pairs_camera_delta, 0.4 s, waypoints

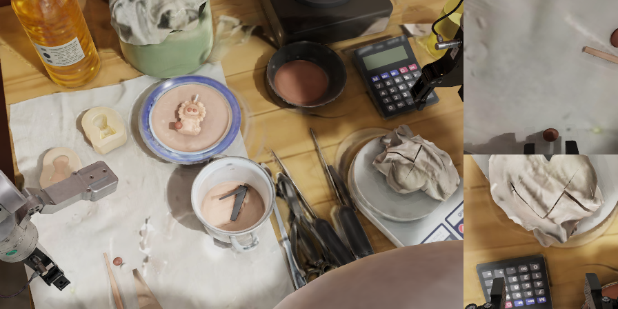R 293 -82 719, 1 48 88, -98 19 -9, 59. L -271 166 778, -1 43 90, 69 65 -31, 22. Camera 810, 0 -43 -90

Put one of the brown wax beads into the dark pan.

R: position x=+0 y=+0 z=+0 rotation rx=+0.3 ry=-0.1 rz=+0.6 grip=+1 | L: position x=+1 y=+13 z=+23 rotation rx=-0.2 ry=+0.2 rz=-0.3 grip=+1
